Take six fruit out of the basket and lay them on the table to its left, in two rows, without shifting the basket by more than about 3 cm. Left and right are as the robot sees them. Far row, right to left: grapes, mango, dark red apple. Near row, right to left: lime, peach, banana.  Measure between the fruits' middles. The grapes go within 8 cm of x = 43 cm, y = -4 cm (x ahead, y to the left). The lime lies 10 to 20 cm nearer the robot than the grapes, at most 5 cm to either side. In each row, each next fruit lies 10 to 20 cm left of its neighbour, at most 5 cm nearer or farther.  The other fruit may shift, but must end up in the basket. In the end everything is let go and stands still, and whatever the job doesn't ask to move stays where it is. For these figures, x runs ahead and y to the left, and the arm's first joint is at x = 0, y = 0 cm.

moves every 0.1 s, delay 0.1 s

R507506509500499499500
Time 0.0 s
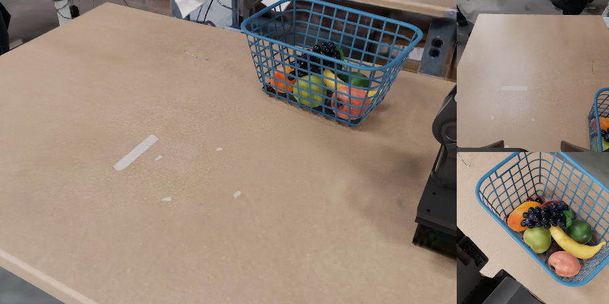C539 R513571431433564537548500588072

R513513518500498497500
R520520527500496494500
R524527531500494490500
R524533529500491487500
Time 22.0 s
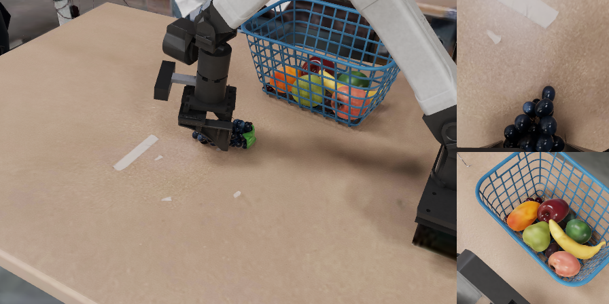C539 R500648444486599509505492600073

R501497500
R500497501
R499497500
R499497501
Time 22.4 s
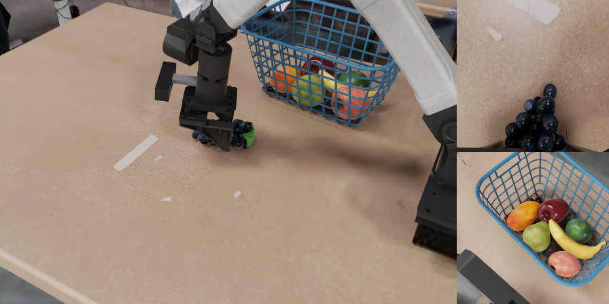C539 R501648443487599508505492600073

R498497501
R498497501
R498498501
R498498501
R498498501
R498498501
R499498501
R499498501
R499498501
R499498501
R499498501
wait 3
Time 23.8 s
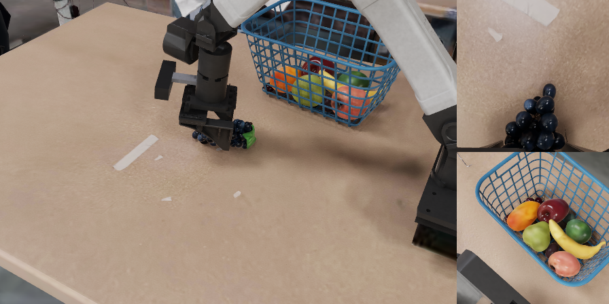C539 R500648443486599508505492600073

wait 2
R504485496500502500500
R508469492500505499500
R516451487501512498500
R522440483501519497500
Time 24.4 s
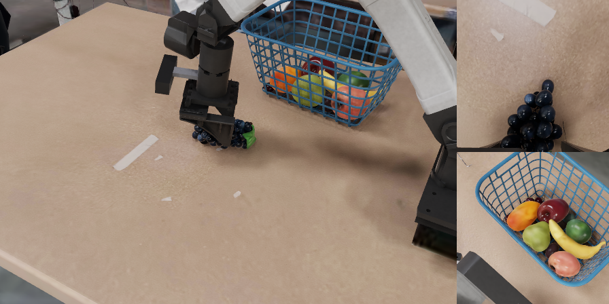C539 R501642443485598509508492599073

R527444485500524496500
R532454488499527494500
R533465498498528493500
R531469505498529493500
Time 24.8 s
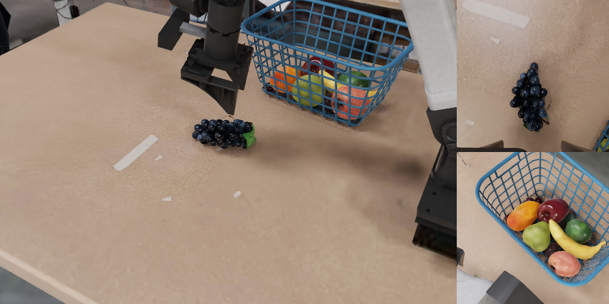C539 R506623440486598515528489595073

R529468516500530495500
R528466522501531496500
R527467524502531497500
R525469523502530497500
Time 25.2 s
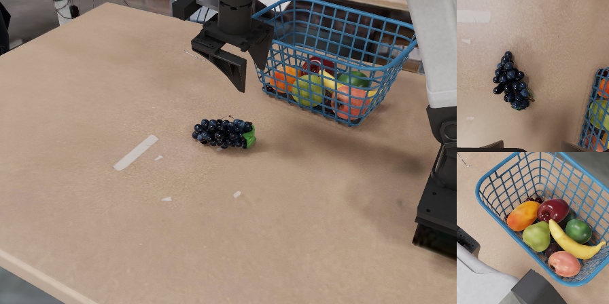C539 R513614446494598519553487584073

R525472522502529497500
R526474522502529497500
R526478522503529497500
R526482522503529497500
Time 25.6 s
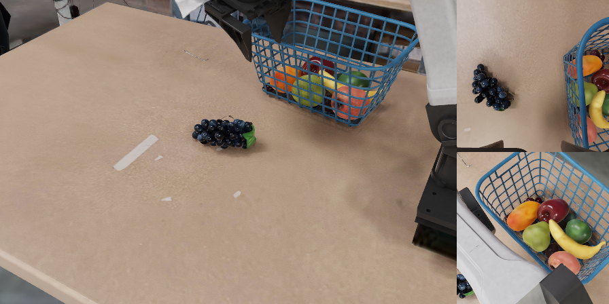C539 R519602455500597525577484561073

R525486523502529497500
R524489524502529498500
R523493525502529498500
R523500525502529497500
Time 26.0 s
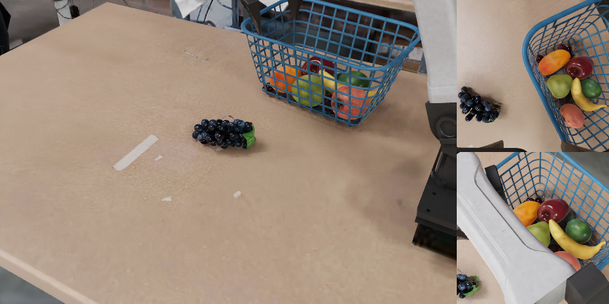C539 R525595463504595530590483540073

R522506525501528496500
R521508526502528496500
R521511527503528496500
R521513527503529497500
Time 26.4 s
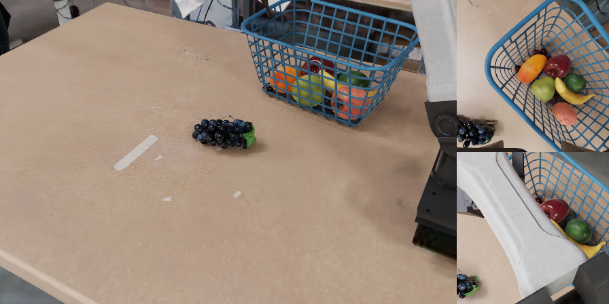C539 R530592471512593533598483512073

R520518527504529497500
R519522528504529497500
R518530527505528496500
R516535528506528495500
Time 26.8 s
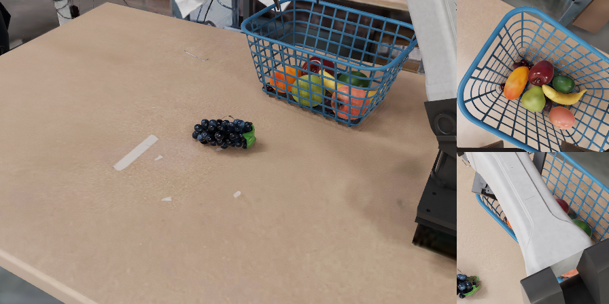C539 R536595481523591535597482481073

R514542528507528495500
R512548530508528495500
R508540523506521496500
R508542522506519495500
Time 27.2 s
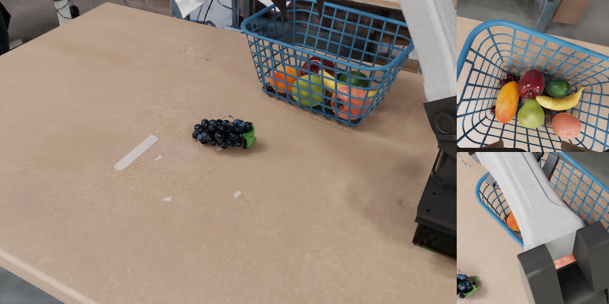C539 R539603486534588534589481459073

R508544521507518495500
R508546521507518494500
R509547519505515495500
R509544515503513495500
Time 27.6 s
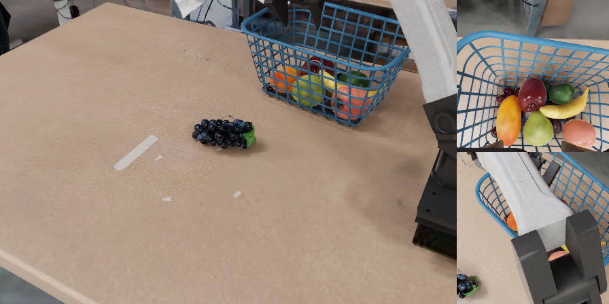C539 R540612492543583535580483442073

R509538513502510496500
R509533511502508496500
R508530509501507496500
R507529508501506496500
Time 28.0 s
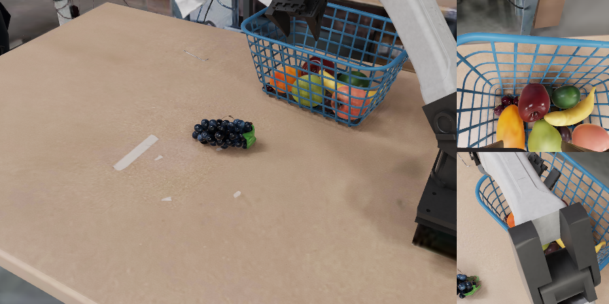C539 R541618495547581535575484436073

R507529506499505496500
R507529506499505497500
R507527506499504497500
R507525507500504497500
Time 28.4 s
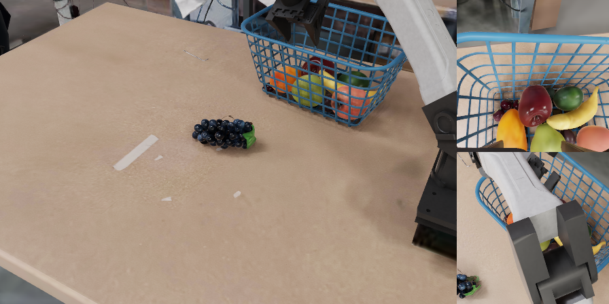C539 R542621496549580534573484433073

R507522505499503497500
R506521503498503497500
R506520502498502497500
R505520502498502497500
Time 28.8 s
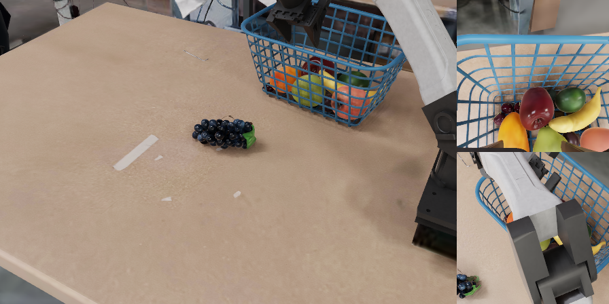C539 R542623497550579535572485432073

R505518502498502498500
R505518501497502498500
R504516501498501498500
R503509501
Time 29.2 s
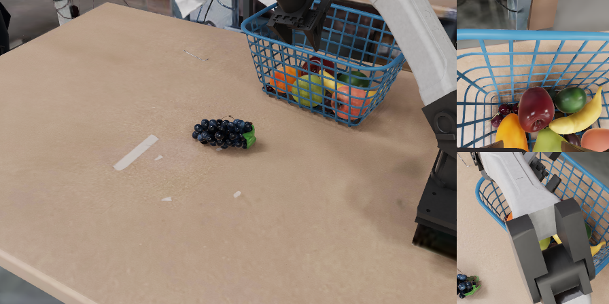C539 R543626497552579533571482431073

R501501502
R499498502
R500498501
R500498500
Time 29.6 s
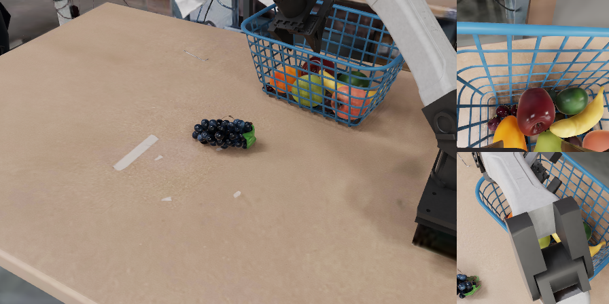C539 R544628498552579532570482431073

R500498500
R500498499
R500498499
R500498499
R500498499
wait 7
R500498500
R506504501500500503500
R512510503500499505500
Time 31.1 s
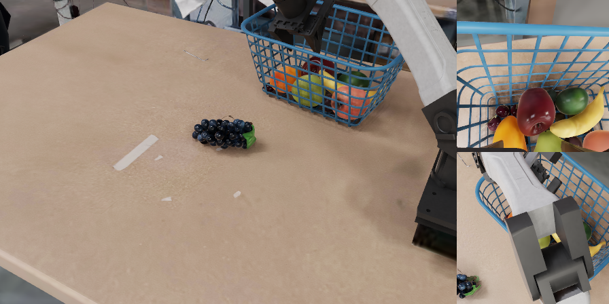C539 R544628498552579532570481431073

R518519507500498508500
R518521513502498510500
R510516515503497510500
R502514517504497508500
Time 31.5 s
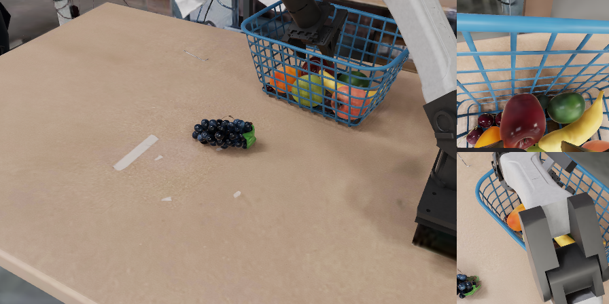C539 R553636497550582529570482431073

R497511517504496506500
R497512515503497505500
R498511510501498504500
R500513507500498503500
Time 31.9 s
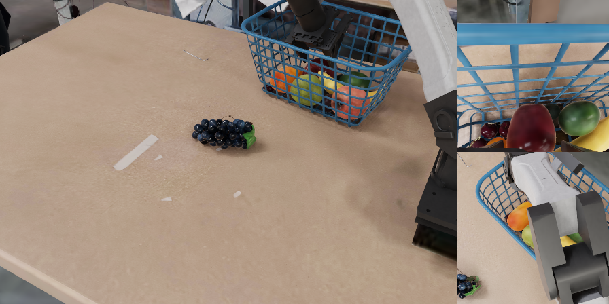C539 R553637501546582534572488431073

R501515505499498502500
R502517503498498502500
R502518503497498502500
R501518502497499501500
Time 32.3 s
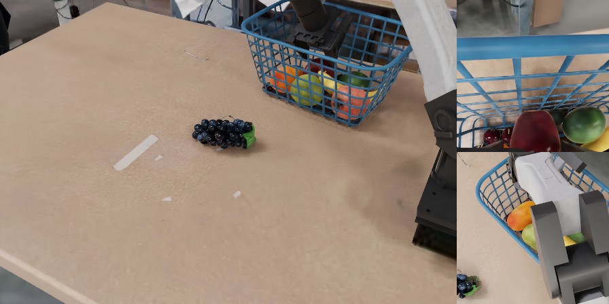C539 R554638503545582535572490431073

R501520501497499501500
R501522500497499501500
R501522500496498501500
R501522498496499500500
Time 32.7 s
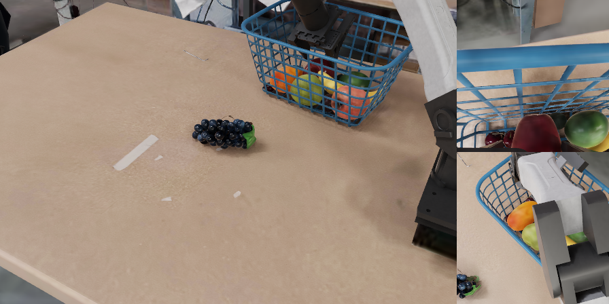C539 R555638504545582536572491431073

R501522497495499500500
R500521497495499500500
R499520497496499501500
R499520497496499501500
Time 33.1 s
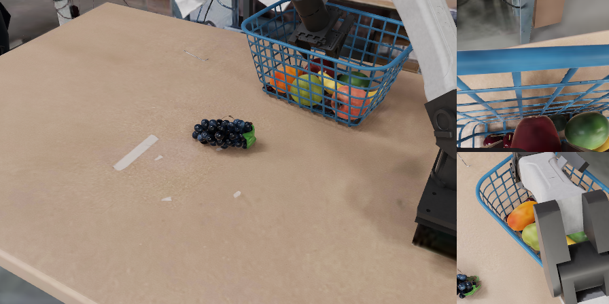C539 R555639504545582535572490432073

R498516498497499501500
R498510500498499501460
R497503501500499501460
R498499502501500501460
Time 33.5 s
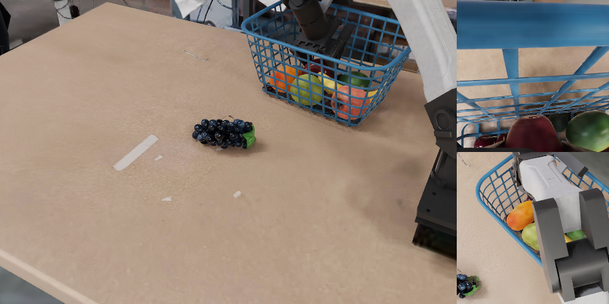C539 R555644503545583533573487432067

R498499502501500501460
R498499502501500501460
R498499502
R498499502
R498499502
R498499502
R498499502
R498499502
R498499502
R498499502
R499499501
R499499501
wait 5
R496490500
R493480499500499501490
R490460501500497503490
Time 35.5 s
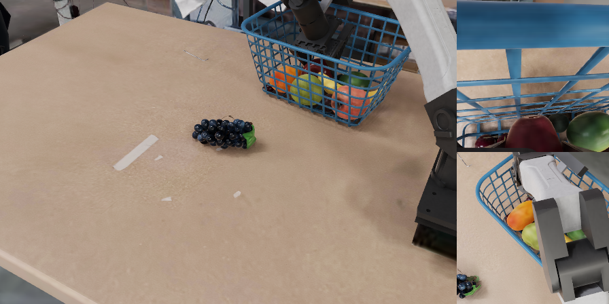C539 R555644503544583533573488433067

R490441503499496505490
R489423504499494506490
R490410501499492507490
R496428493497493503490
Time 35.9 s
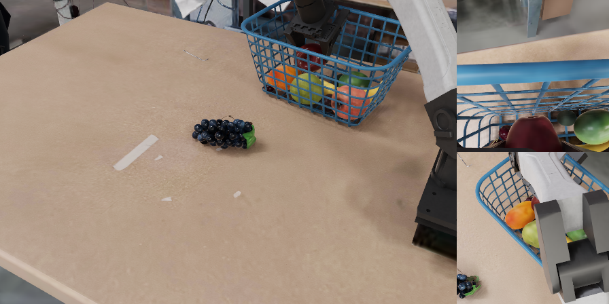C539 R548629508534586537576498435067

R498434480494491502490
R497439470490488501490
R489442455488485501490
R481438447489483502490
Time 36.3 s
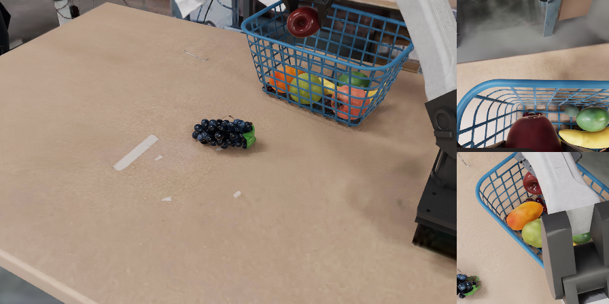C539 R544613509525588540581504441067

R479448441490483501490
R476457440490483500490
R479466443491484499490
R492479455492489497490
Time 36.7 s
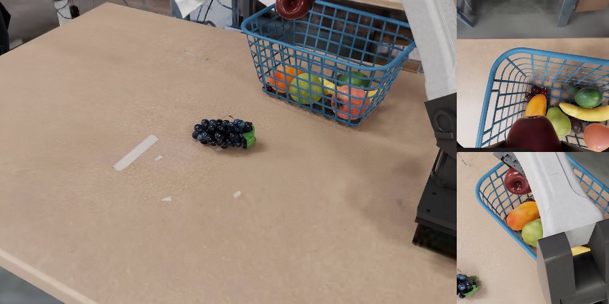C539 R535599497512592538589507455067

R495485455492490497490
R494487453493490497490
R490485448493488498490
R493484458496490498490
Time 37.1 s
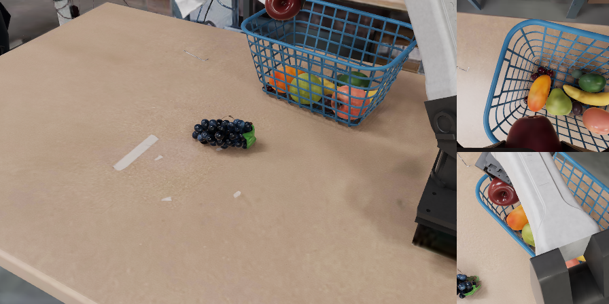C539 R528596486505594534593507465067

R489484458497489499490
R489487458497488499490
R487489454497487499490
R492490464498490499490
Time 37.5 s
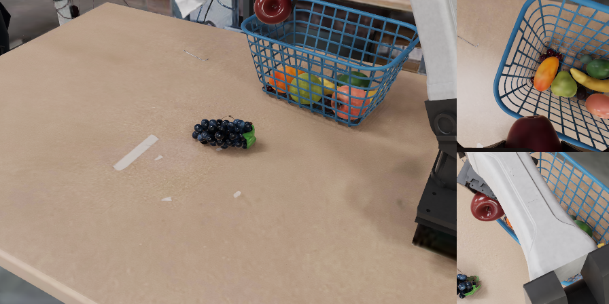C539 R522594475499595531597509476067

R489491464499489500490
R488493463500488501490
R486495458499487501490
R491494466500489500490
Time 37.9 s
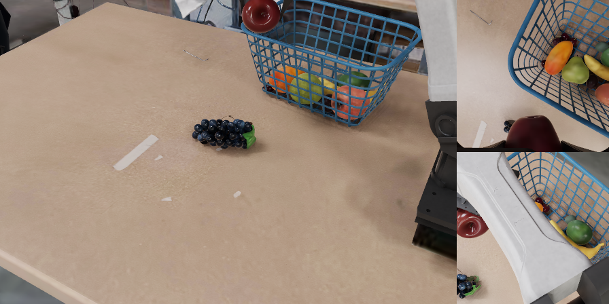C539 R516594466493595529598512485067

R489495467501489501490
R489498466501489502490
R487501461501487502490
R491498469501490501490
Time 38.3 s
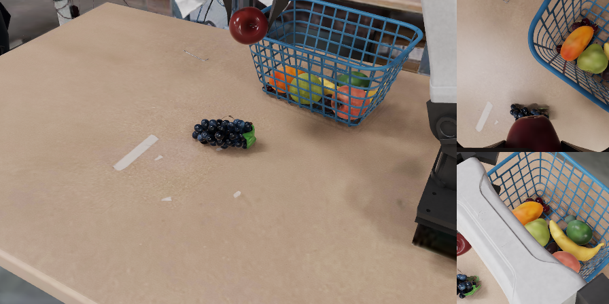C539 R510595456485595527599517496067

R488499469502489501490
R488501469503489502490
R487505463503488502490
R493503470502491500490
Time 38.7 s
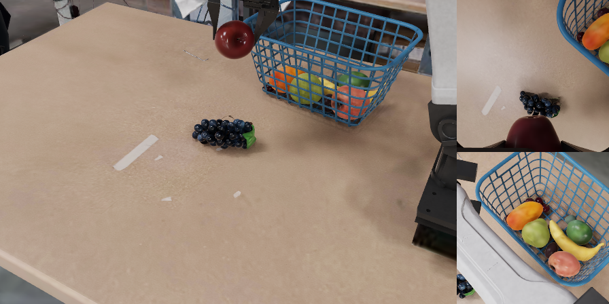C539 R503598447478594525597521507067

R490503471503491501490
R489505472504491503490
R488509467504489503490
R493505474503492501490
